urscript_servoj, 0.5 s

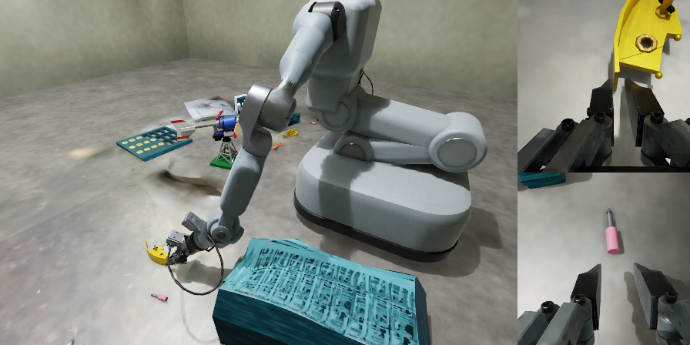R joints -55 18 -54 50 117 17 -17, 240 -748 55, 55 -24 -80, -40 -92 0, 27. L joints 66 -28 35 -47 -104 -24 11, 283 696 17, 66 25 -71, 36 -93 0, 11. Camera -277 1069 770, 41 -73 -54, -87 -49 1
servoj([-0.9532, 0.3062, -0.9422, 0.8749, 2.0338, 0.3044, -0.2970]) # right
rq_move(187) # right
servoj([1.1433, -0.4873, 0.6081, -0.8160, -1.8149, -0.4228, 0.1990]) # left
rq_move(227) # left

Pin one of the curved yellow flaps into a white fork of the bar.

rq_move(188) # right
servoj([1.1084, -0.5259, 0.6069, -0.7445, -1.8021, -0.4019, 0.2244]) # left
